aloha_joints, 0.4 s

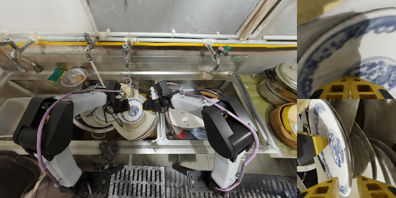R joints 28 124 76 -17 -38 31, 360 20 8, 0 71 -71, 10 -70 -70, 21. L joints -15 120 70 -29 22 -27, 370 132 -31, 8 -40 -91, 17 -90 41, 0. Camera 106 0 618, 47 0 -88, 0 -100 0
[-0.256, 2.094, 1.223, -0.512, 0.380, -0.474, 0.00, 0.486, 2.163, 1.333, -0.298, -0.671, 0.546, 0.22]

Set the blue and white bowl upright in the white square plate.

[-0.266, 2.109, 1.215, -0.499, 0.368, -0.479, 0.00, 0.495, 2.188, 1.345, -0.264, -0.659, 0.561, 0.21]
